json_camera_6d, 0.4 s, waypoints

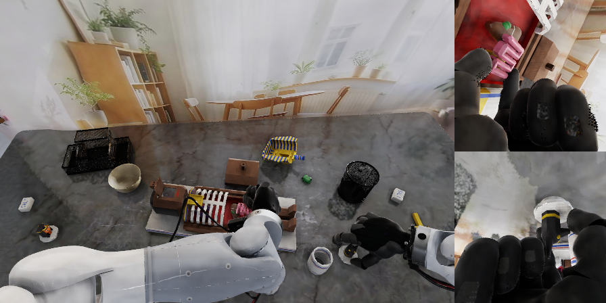R 304 253 682, -42 75 51, 44 66 -61, 36, tips -20 -127 217, -5 -166 202, -6 -114 116, 1 -118 100, 4 -112 83. L 62 160 728, -30 49 82, 27 -78 56, 27, tips -15 149 195, -5 175 186, -14 134 98, -5 130 90, 3 129 80. Camera 711, -2 -66 -75
{"right": {"position": [0.304, 0.253, 0.682], "rotation": [0.793, 0.029, 0.608, 0.443, 0.658, -0.609], "gripper": 0.036, "thumb": [-0.020, -0.127, 0.217], "index": [-0.005, -0.166, 0.202], "middle": [-0.006, -0.114, 0.116], "ring": [0.001, -0.118, 0.100], "little": [0.004, -0.112, 0.083]}, "left": {"position": [0.062, 0.160, 0.728], "rotation": [-0.915, -0.392, -0.098, 0.275, -0.780, 0.562], "gripper": 0.027, "thumb": [-0.015, 0.149, 0.195], "index": [-0.005, 0.175, 0.186], "middle": [-0.014, 0.134, 0.098], "ring": [-0.005, 0.130, 0.090], "little": [0.003, 0.129, 0.080]}}

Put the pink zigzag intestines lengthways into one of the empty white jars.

{"right": {"position": [0.304, 0.253, 0.682], "rotation": [0.793, 0.029, 0.609, 0.443, 0.658, -0.609], "gripper": 0.039, "thumb": [-0.019, -0.128, 0.217], "index": [-0.005, -0.166, 0.202], "middle": [-0.006, -0.114, 0.116], "ring": [0.001, -0.118, 0.100], "little": [0.004, -0.112, 0.083]}, "left": {"position": [0.055, 0.163, 0.731], "rotation": [-0.917, -0.384, -0.106, 0.259, -0.777, 0.574], "gripper": 0.000, "thumb": [-0.015, 0.149, 0.195], "index": [-0.005, 0.175, 0.187], "middle": [-0.014, 0.134, 0.098], "ring": [-0.005, 0.130, 0.090], "little": [0.003, 0.129, 0.080]}}
